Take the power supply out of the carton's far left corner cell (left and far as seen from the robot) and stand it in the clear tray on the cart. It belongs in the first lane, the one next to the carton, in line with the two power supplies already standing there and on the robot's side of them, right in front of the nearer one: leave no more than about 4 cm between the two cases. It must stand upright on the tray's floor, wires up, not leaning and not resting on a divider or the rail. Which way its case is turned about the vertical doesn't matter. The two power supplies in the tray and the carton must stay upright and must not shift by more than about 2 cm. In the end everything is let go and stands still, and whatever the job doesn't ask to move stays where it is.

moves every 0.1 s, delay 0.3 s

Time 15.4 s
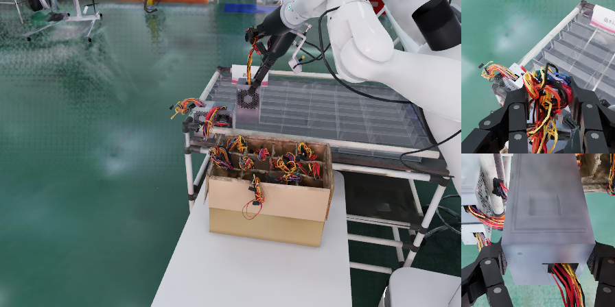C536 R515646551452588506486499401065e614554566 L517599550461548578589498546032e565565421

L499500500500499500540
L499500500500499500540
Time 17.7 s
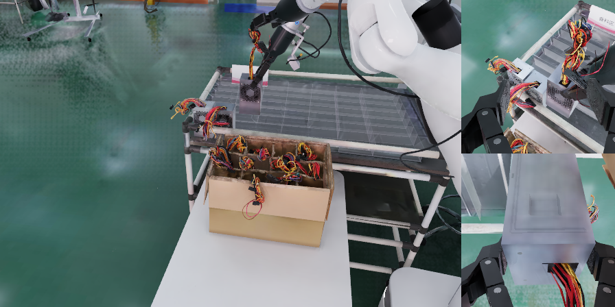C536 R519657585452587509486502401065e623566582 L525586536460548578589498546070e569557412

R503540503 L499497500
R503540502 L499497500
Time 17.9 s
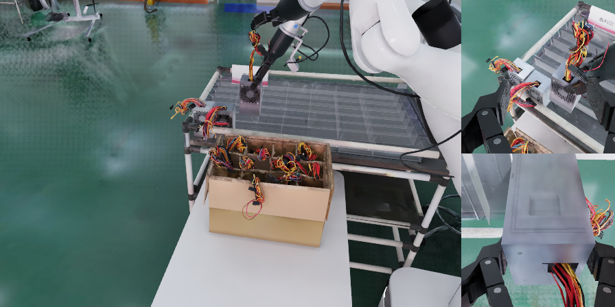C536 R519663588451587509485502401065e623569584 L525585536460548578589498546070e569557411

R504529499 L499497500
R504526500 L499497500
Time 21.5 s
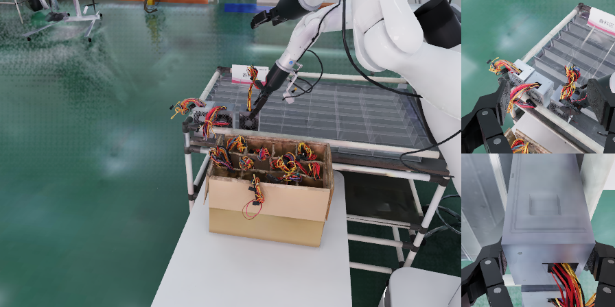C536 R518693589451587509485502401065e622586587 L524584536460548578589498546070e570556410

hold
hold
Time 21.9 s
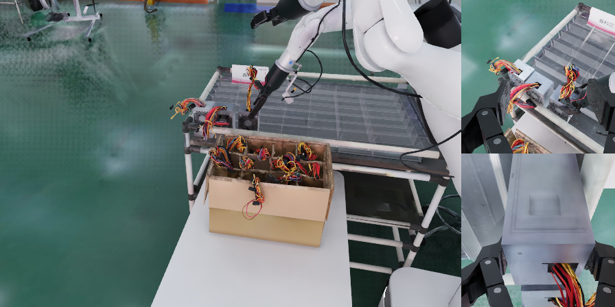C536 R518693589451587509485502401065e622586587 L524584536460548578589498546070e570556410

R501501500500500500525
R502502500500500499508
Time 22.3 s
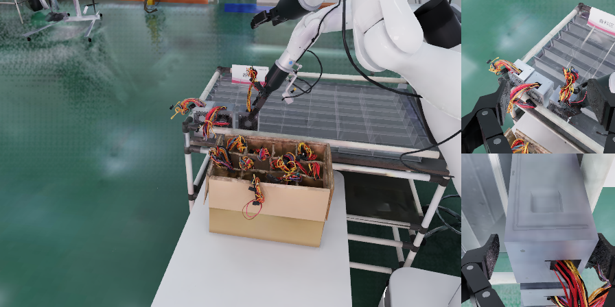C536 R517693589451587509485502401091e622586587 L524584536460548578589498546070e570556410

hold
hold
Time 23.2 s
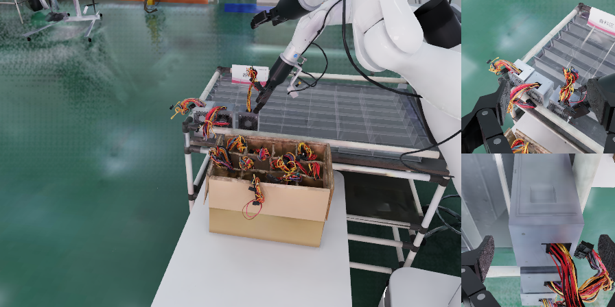C536 R524682588452587509486502401092e628579590 L524584536460548578589498546070e570556410

R508489515
R504496508
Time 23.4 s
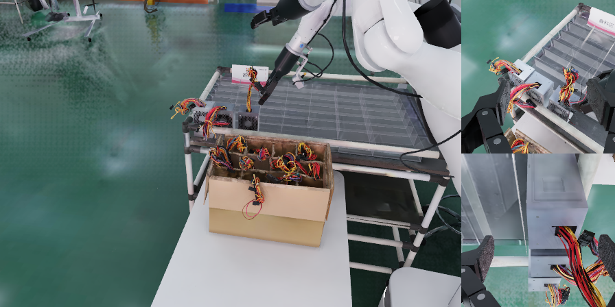C536 R529674593452587509487503401092e633576592 L524584536460548578589498546070e570556410

R503496507
R503496507
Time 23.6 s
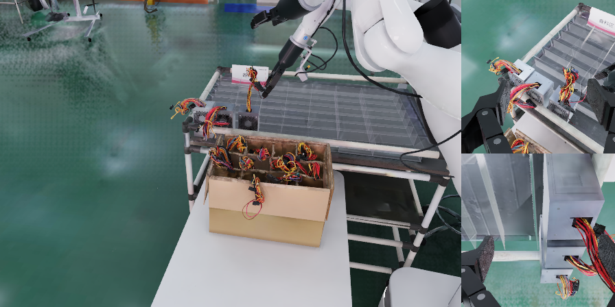C536 R531672596452587509486502401092e636575593 L524584536460548578589498546070e570556410

R503495507
R503495507
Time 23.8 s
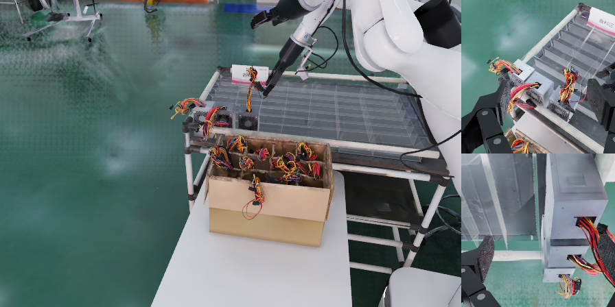C536 R532671598452587509485502401092e636575593 L524584536460548578589498546070e570556410

R502497504
R500499502
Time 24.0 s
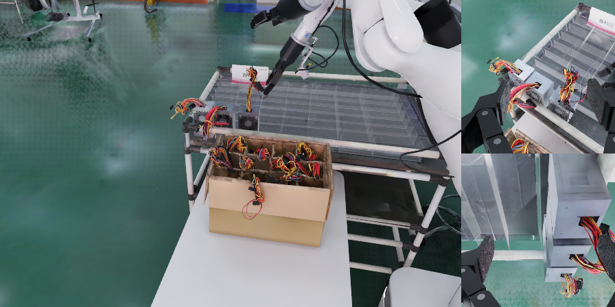C536 R532670599452587509486502401092e637575593 L524584536460548578589498546070e570556410

hold
hold
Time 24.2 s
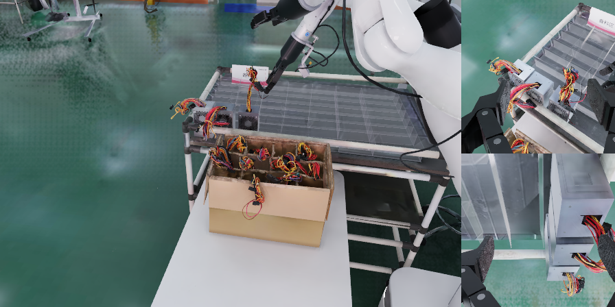C536 R533670600452587509485502401092e637575593 L524584536460548578589498546070e570556410

hold
hold
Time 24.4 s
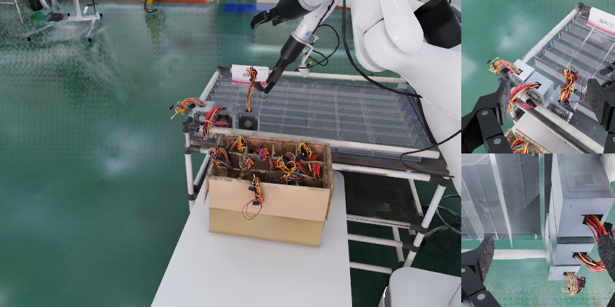C536 R533670600452587509485502401092e638575593 L524584536460548578589498546070e570556410

hold
hold
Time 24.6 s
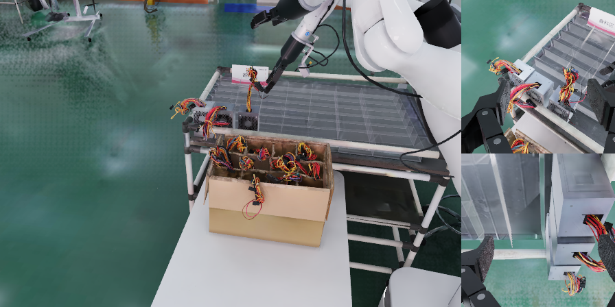C536 R533670600452587509485502401092e638575593 L524584536460548578589498546070e570556410

hold
hold
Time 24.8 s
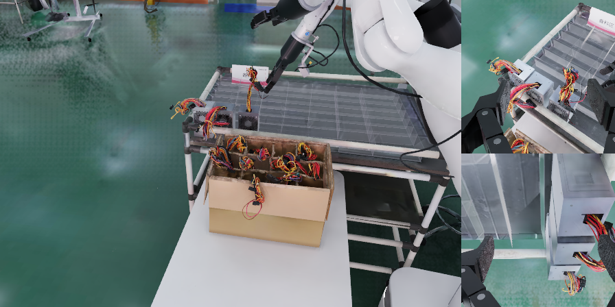C536 R533670600452587509485502401092e638575593 L524584536460548578589498546070e570556410

hold
hold
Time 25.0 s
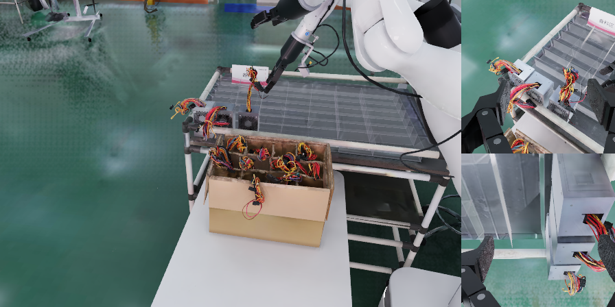C536 R533670600452587509485502401092e638575593 L524584536460548578589498546070e570556410

hold
hold
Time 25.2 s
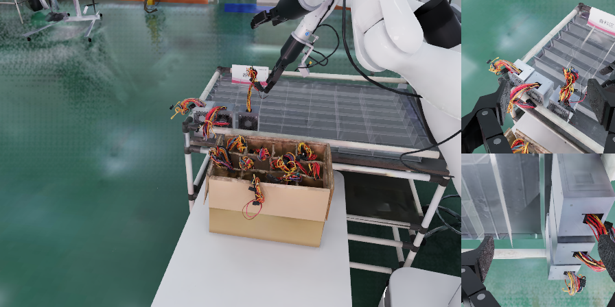C536 R533670600452587509485502401092e638575593 L524584536460548578589498546070e570556410

hold
hold
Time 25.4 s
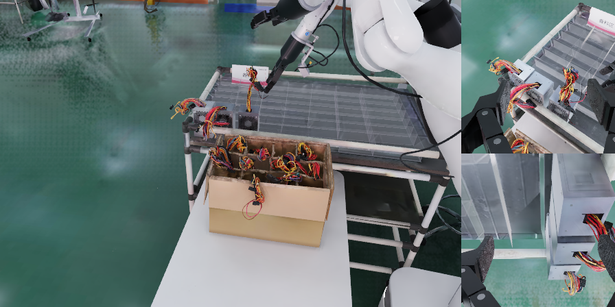C536 R533670600452587509485502401092e638575593 L524584536460548578589498546070e570556410

done
